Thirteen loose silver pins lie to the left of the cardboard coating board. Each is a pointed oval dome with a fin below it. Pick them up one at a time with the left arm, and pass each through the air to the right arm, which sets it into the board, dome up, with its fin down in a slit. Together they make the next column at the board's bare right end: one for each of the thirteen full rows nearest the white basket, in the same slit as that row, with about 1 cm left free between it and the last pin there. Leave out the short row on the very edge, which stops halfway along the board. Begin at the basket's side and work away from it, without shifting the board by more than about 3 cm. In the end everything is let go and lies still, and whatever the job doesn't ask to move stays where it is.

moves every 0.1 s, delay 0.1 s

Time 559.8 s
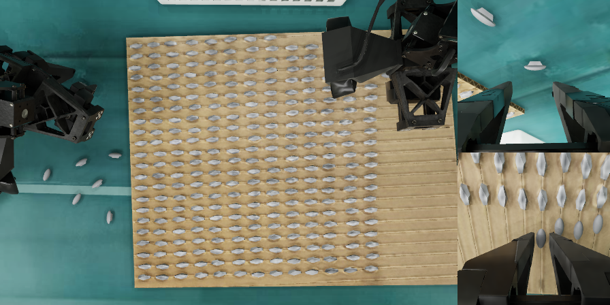C586 R550667284499600495496505600006 L443669283522592532416501555029

R508508498 L491512498499500504500
R508508497499499497500 L491510498499499504500
R505503499500500499500 L493507498499499503500
R503500500 L497505499499500502500
R503500500 L496505498
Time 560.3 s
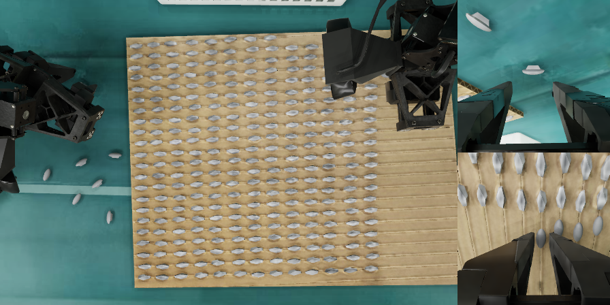C586 R550668284499600495495505600006 L443670284522592532416501555029

R503500500 L497505498
R502501500 L496505499
R503501501 L496505499
R502500501 L496505499
R502501501 L496505499
R502501501 L496505499
R502501500 L496504499
R503501501 L496505499
R502501500 L496505499
R502501500 L495505499
L496505499
L496505499
R502500501 L496505499
R502501500 L496505499
R502501500 L496505499
L496505499
R502501500 L496504499
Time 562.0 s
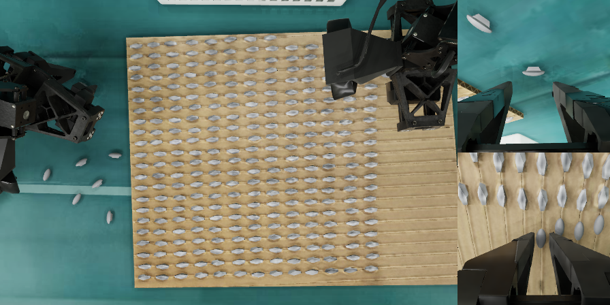C586 R550668284499600495495505600006 L443670283522592532416501555029

R503501500 L497503499
L498502500
R502501500 L498502500
L498501500
L498501500
L498501500
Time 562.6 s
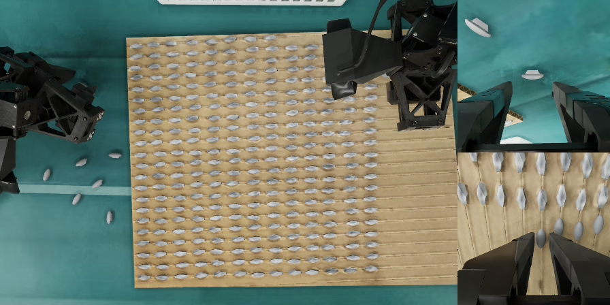C586 R551668284499600495495505600006 L442670283521593531416501555029

R502501500 L498501500
R501502499 L499502500500502501500
R502504499499501499500 L498504499500503503500
R502506499 L498506499500502503500
R502507499499501498500 L499507500
R502509500 L500507500
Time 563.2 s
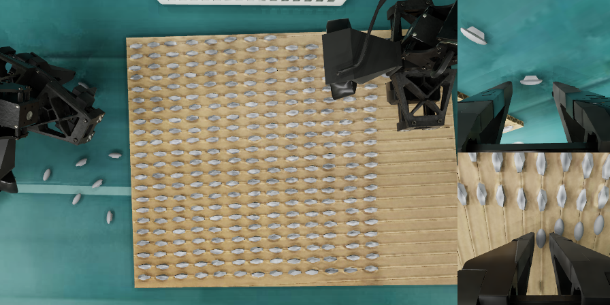C586 R551668284500600495495505600006 L442672283519593531418498557029

R502509499499500498500 L501507499499500501500
R502508500 L500506499
R501507499 L500504500
R501504500 L500503500
R502504499 L500503500
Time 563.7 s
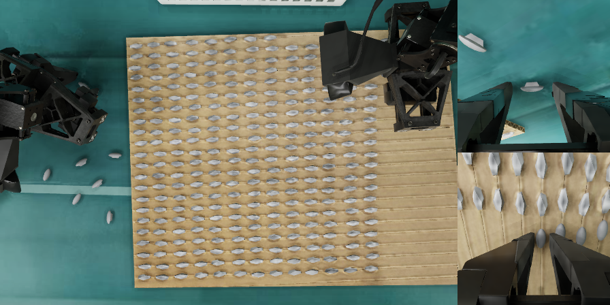C586 R551671284501600495496505600006 L442673283519593531418498557029

R502502499 L499503500
R502501500 L499503499
R501501499 L499503499
L498503499
L499503499
R501502500 L499503500
L499503500
L499503499
L500502500
R502501500 L499503499
L499503499
L499503500
L499503499
R501502500 L499503499499499501495
R501503500 L499503499499499501495
R502504500500500499500 L499503500500500501494
R503504500 L498502500500499501494
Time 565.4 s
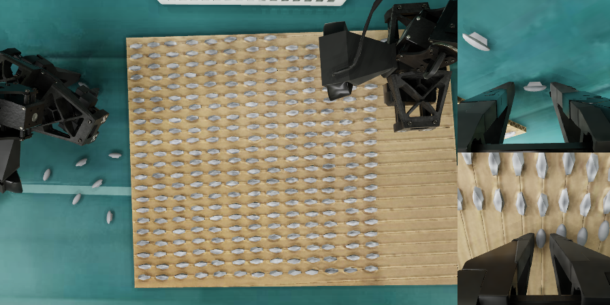C586 R551671284502600494496506600006 L443673283520593530418499557024

R503504500 L498502500500499501494
R503504499 L497503500500499501494
R502503500 L497503500500500502494
R502502500 L496503500500500502494
R502502500 L497503500499499501495
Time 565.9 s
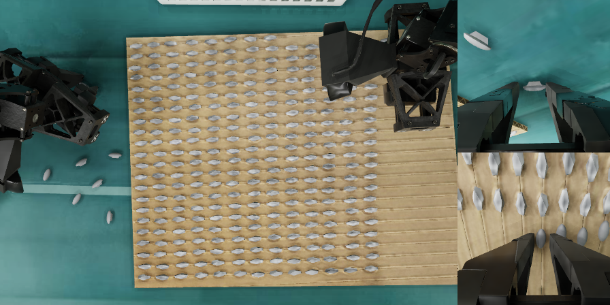C586 R551671284502600494496506600006 L443673283520593531418499557017

R501502500 L496503500499499502495
R501503500 L497503500500499502507
R501503500 L497503500
R502502500 L496503500
R502503499 L496503500
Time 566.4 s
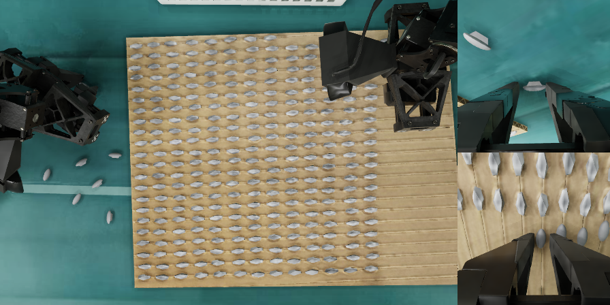C586 R551671284502600494496506600006 L443673283520593531418499557017

R502502500 L496503500
R501502500 L497503500
R502502500500500499514 L497503499
R501503500 L497503500
R502503501 L496503500
R501503503500500500494 L496503500
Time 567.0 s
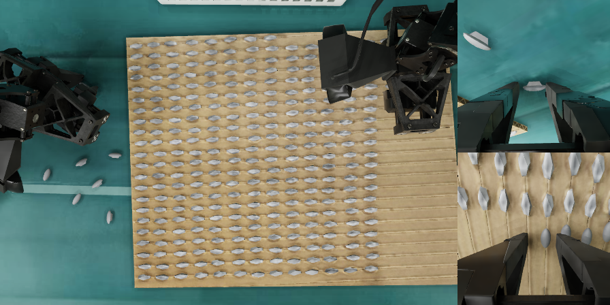C586 R551671283502600494495506600017 L443673283520593531418499557017

R502503503500500499494 L497503500
R502503503500501499494 L496503500
R502503501 L496503500
R502503501 L497503500
R502503501 L497503500
